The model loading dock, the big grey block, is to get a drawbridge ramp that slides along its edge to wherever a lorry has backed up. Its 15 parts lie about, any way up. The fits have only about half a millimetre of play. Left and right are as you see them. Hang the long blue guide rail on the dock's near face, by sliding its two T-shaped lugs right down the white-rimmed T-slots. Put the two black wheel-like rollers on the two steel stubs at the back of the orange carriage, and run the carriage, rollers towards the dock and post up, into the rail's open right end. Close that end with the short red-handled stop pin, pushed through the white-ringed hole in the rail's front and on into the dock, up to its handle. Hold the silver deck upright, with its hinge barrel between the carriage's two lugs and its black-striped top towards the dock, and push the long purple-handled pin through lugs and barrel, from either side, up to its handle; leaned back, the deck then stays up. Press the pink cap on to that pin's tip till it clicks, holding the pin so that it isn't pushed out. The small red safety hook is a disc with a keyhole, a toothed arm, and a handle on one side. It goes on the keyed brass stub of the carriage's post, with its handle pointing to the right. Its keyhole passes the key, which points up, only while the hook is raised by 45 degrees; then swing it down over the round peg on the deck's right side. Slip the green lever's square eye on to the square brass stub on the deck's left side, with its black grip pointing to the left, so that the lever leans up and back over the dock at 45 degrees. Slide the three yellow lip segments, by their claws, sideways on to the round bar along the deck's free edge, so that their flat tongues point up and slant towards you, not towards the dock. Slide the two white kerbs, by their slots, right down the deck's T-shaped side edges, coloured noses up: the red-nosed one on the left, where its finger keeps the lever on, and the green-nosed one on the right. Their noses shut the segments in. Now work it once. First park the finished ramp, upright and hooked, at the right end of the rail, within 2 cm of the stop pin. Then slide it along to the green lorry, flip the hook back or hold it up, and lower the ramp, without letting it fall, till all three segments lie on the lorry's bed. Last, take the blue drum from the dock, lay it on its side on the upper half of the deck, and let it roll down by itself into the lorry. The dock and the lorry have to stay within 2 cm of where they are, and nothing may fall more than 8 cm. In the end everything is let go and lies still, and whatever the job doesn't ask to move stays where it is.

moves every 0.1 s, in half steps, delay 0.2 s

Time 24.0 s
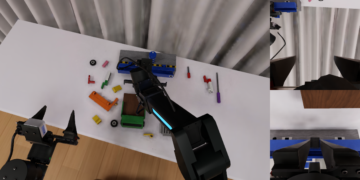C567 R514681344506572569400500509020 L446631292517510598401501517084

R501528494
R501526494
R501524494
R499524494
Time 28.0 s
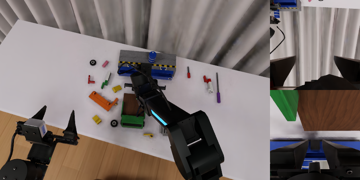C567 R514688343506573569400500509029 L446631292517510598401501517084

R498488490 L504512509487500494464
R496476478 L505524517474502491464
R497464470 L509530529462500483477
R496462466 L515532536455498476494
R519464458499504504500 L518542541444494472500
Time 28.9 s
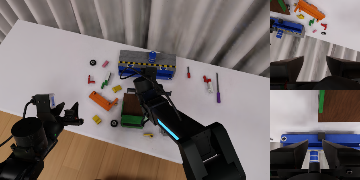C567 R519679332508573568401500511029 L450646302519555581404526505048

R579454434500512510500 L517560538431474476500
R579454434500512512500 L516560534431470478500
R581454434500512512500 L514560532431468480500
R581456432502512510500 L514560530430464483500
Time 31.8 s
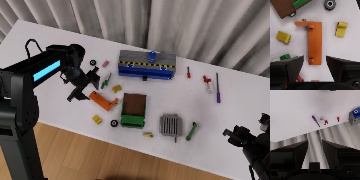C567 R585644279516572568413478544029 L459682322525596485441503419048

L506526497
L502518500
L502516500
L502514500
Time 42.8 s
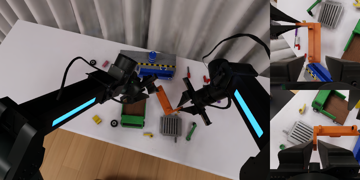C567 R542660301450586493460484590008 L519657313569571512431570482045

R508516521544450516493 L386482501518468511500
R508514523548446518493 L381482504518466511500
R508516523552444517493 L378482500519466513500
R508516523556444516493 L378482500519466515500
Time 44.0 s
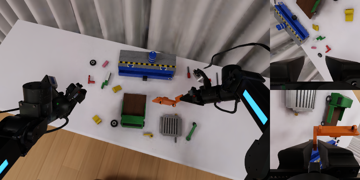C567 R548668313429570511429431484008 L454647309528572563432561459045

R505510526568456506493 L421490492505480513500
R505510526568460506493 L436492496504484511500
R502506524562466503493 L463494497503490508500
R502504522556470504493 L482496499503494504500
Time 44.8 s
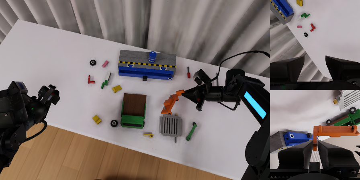C567 R551672321420556523454468417008 L434644307508571570434556450045

R496496501503500506493 L496498503
R496496499 L496498503
R496496499499500506492
R496496499499500506493
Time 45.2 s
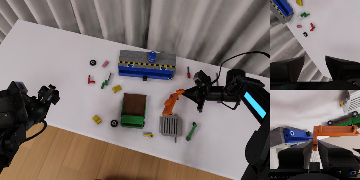C567 R551673321420555524457475413008 L434644307508571570434556450045

R496496499
hold
hold
hold
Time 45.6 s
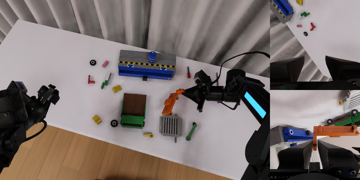C567 R551672321419553524457474413008 L434644307508571570434556450045

hold
L505510517495504505500
L513522536489508508500
L520534563486516515500
L525542581485520519500
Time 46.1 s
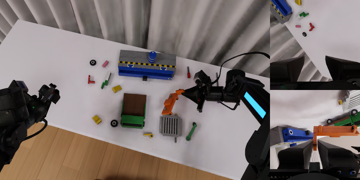C567 R551672321419553524457473414008 L434646309507573568433554449045

L527552593482526524500
L530556598478528524500
L531560600476530525500
L532564596474530525500
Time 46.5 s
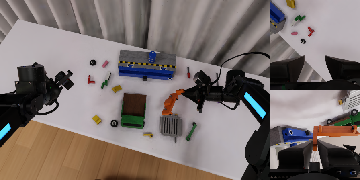C567 R551672321419553524457473414008 L439655324506581558422540452045

L531568592472532525500
L531570590472532525500
L530570586470534524500
L529570582470534524500
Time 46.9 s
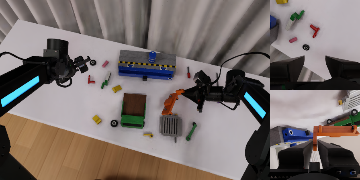C567 R551672321419553524457473414008 L445666345503589545409522464045

L527566568471532522500
L522564555473528519500
L512562530478518512500
L502564510485510507500
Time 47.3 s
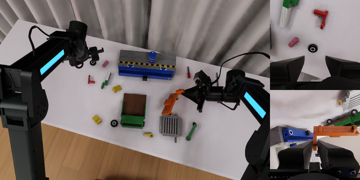C567 R551672321419553524457473414008 L451677363498595532402505480045

L499544496491504504500
L499522494
L499506496
L501506496
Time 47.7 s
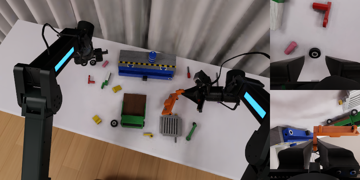C567 R551672321419553524457473414008 L451686367496597525401500486045

L499506496
L501506496
L501508496
L499508496
L501506496
hold
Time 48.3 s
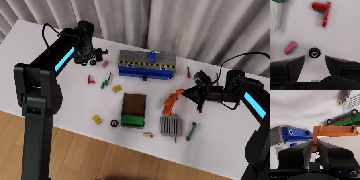C567 R551672321419553524457473414008 L451686366496597525401499486045

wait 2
L501508504
L502516510502500498500
L501514508
L501512508
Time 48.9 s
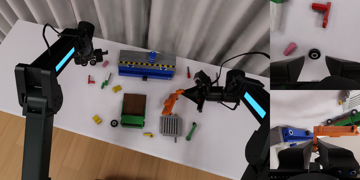C567 R551672321419553524457473414008 L451687366496597524401499486045

L500510510
L499512508
L499510506
L499508508
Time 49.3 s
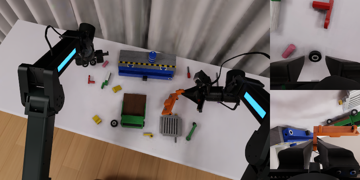C567 R551672321419553524457473414008 L452690367496597524401500486045

L499508508
L499510506
L499506506502500498460
L501502506502500498460
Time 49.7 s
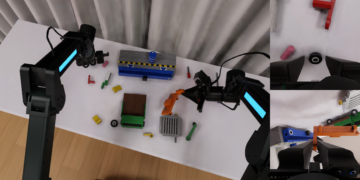C567 R551672321419553524457473414008 L452692368496597524401500486045

L500502502500500500469
L500502502500500500471
L498502500500500500471
L496502501500500500471
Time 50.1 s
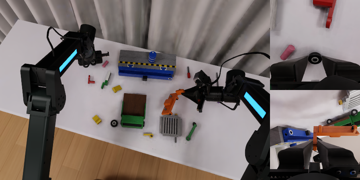C567 R551672321419553524457473414008 L452692368496597525401500486030

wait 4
L500486500
L500470500
L510456490499500496490
L521442484499500492490
L543432470499500484490
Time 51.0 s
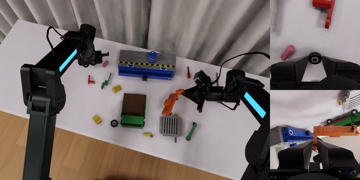C567 R551672321419553524457473414008 L452691367496597524401500487030

L563432454496500480490
L572438452494500479490
L567446455494500479490
L561454454492498481490
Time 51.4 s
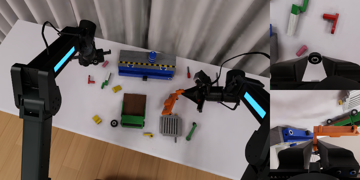C567 R551672321419553524457473414008 L459681362505597522401508487030

L537468471495498487490
L543468470495498487490
L550468460493498485490
L563462454492500481490
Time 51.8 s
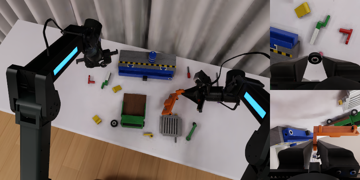C567 R551672321419553524457473414008 L469675355515597518402517486030

L547470469495500487490
L543474468494498487490
L549474458491498485490
L562468450490498481490
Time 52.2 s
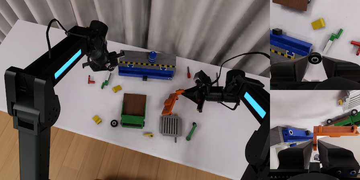C567 R551672321419553524457473414008 L478671348523596513404525486030

L549474467494500487490
L545476469492500487490
L550474460489498486490
L560470452487498482490
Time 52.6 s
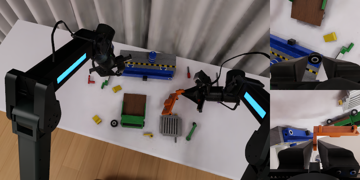C567 R551672321419553524457473414008 L487668340531595508407532484030

L548474465492500487490
L546478463490500488490
L549480456488500488490
L560476450485498484490
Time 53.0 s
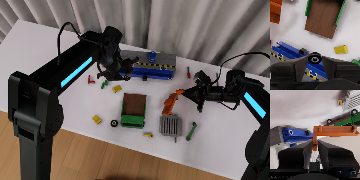C567 R551672321419553524457473414008 L496666334539592501409538481030

L546478463490500488490
L544482465488500488490
L551484458486500488490
L562486450483498487490
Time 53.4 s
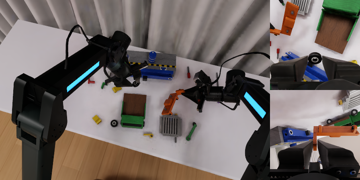C567 R551672321419553524457473414008 L505664326545589494412543478030

L547488459488500490490
L544494465488500490490
L550498462484500489490
L559502455482500489490
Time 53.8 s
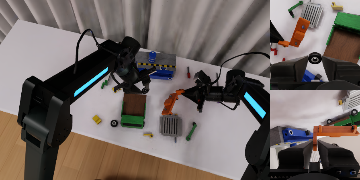C567 R551672321419553524457473414008 L514663319550585486415546475030

L544500463486500492490
L536502473491500494490
L530508476491500494490
L530512476489500494490
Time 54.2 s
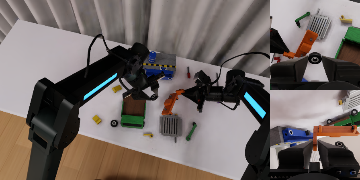C567 R551672321419553524457473414008 L523665312554581478417548471030

L530508474489500496490
L521502482493500497490
L516500489
L515502491
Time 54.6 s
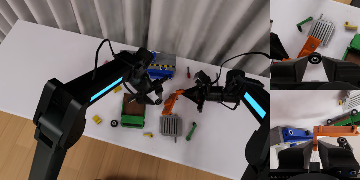C567 R551672321419553524457473414008 L527668308556579474418548468030

L514506487
L512506488
L512506490
L512506490
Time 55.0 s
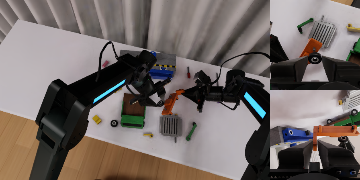C567 R551672321419553524457473414008 L529669307556578474418548468030

L509502492
L505498495
L502496498
L502496498
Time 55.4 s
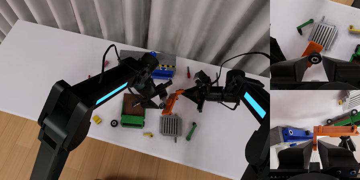C567 R551672321419553524457473414008 L531670306557578473418548468030

L502496498
L502496498
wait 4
L503500495500498498490
L507502493
L509500496
L506496501
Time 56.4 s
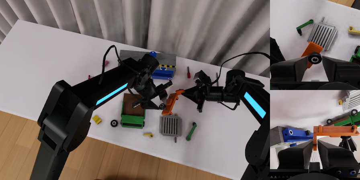C567 R551672321419553524457473414008 L531671305556578473419548467030

L502496502
L502496502
L502494502
L502494502
